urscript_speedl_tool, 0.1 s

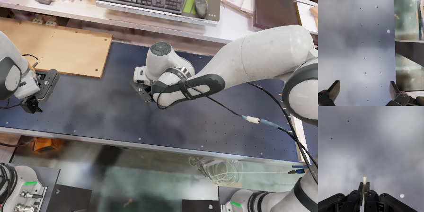R 55 792 435, -1 100 0, -65 -1 76, 7. L -388 708 351, 1 100 0, -18 0 -98, 89. Camera 838, 10 89 45, 99 -11 0

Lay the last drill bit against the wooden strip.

speedl(in_tool([-0.281, -0.041, 0.000, 0.02, 0.00, 1.43]), a=5) # right
rq_move(254) # right
speedl(in_tool([0.000, 0.000, 0.000, 0.00, 0.00, 0.00]), a=5) # left
rq_move(0) # left
